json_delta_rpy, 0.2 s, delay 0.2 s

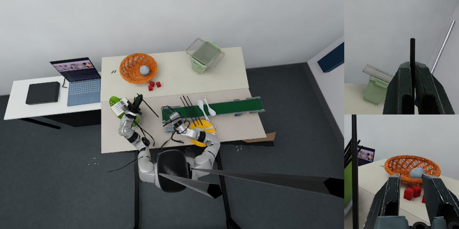R 342 10 212, 86 51 9, 50 -86 8, 21. L 385 133 314, 65 -63 43, -76 -48 44, 4. Camera 53 -4 987, 30 -2 -95, -12 -99 -1

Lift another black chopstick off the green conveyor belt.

{"right": {"position": {"x": 0.6, "y": -20.6, "z": -13.2}, "rotation": {"roll": -1.9, "pitch": 6.1, "yaw": -1.9}, "grip": 0.27}, "left": {"position": {"x": -6.7, "y": 17.4, "z": 12.3}, "rotation": {"roll": 1.8, "pitch": -2.0, "yaw": 2.2}, "grip": 0.00}}
